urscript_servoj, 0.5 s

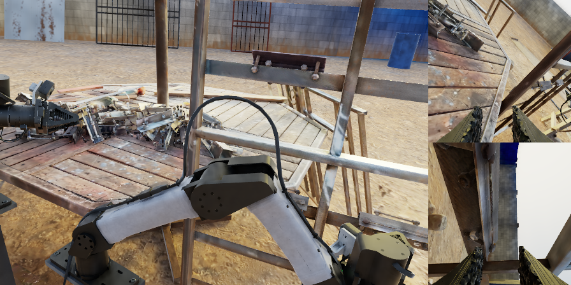R joints -72 149 99 51 -62 -91, 334 -755 99, 99 -17 -1, 1 2 100, 30. L joints -57 22 18 -5 -22 -41, 190 49 217, 80 -58 -15, -39 -70 60, 26. Camera -301 -667 519, 80 45 -40, 51 -86 6
servoj([-1.2506, 2.6002, 1.7227, 0.8836, -1.0846, -1.5839]) # right
rq_move(175) # right
servoj([-0.9940, 0.3840, 0.3122, -0.0825, -0.3765, -0.7157]) # left
rq_move(185) # left

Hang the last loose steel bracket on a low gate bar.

halt
